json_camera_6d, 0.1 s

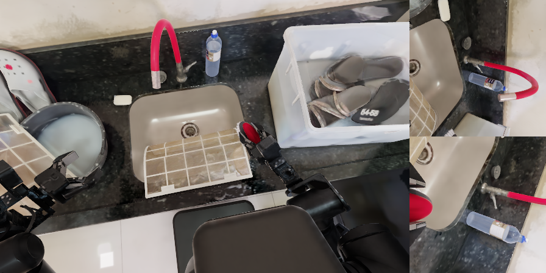R 150 -18 691, -42 -65 63, 79 -60 -10, 43. L -318 64 558, 53 -60 60, 85 37 -38, 99. Camera 775, 0 -30 -95
{"right": {"position": [0.150, -0.018, 0.691], "rotation": [-0.445, -0.463, -0.766, 0.792, -0.603, -0.096], "gripper": 0.043}, "left": {"position": [-0.318, 0.064, 0.558], "rotation": [-0.006, -0.713, -0.701, 0.849, 0.366, -0.381], "gripper": 0.099}}

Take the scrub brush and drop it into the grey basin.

{"right": {"position": [0.117, -0.012, 0.645], "rotation": [-0.286, -0.419, -0.862, 0.743, -0.665, 0.077], "gripper": 0.000}, "left": {"position": [-0.262, 0.070, 0.561], "rotation": [-0.116, -0.667, -0.736, 0.715, 0.458, -0.528], "gripper": 0.092}}
